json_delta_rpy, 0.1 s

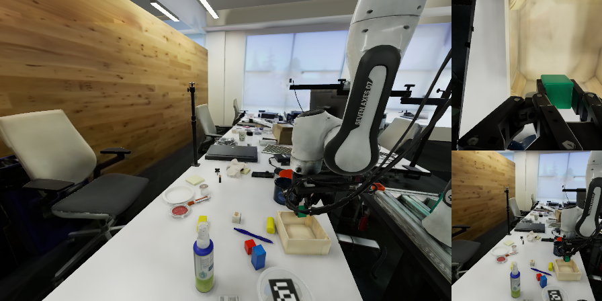R 351 -84 90, -10 -8 -99, 96 26 -11, 29. Camera 481 467 486, 24 -91 -33, -96 -26 1

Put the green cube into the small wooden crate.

{"arm": {"position": {"x": -0.1, "y": 0.0, "z": -9.0}, "grip": 0.00}}
